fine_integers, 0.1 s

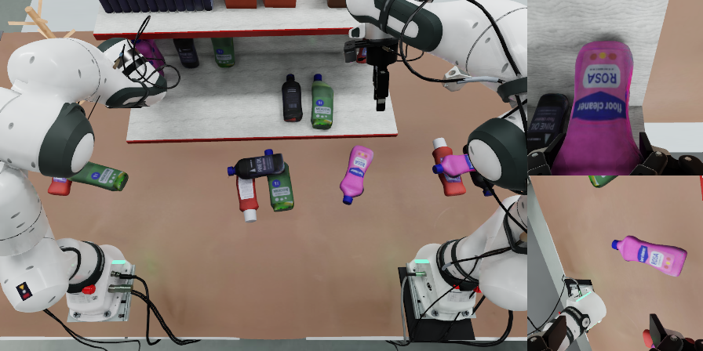R 397 -301 310, -61 -13 -78, 79 -23 -57, 88. L 643 445 167, 72 1 -69, -1 100 0, 79. Camera -94 15 1044, 36 0 -93, 0 -100 0
39691,-30067,31002,-20867,-17311,8390,8837,64325,44535,16674,-163,23311,15,7862

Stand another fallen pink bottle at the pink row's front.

38810,-30611,27873,-18164,-18648,7716,8830,64581,44601,17268,-186,23221,114,3958
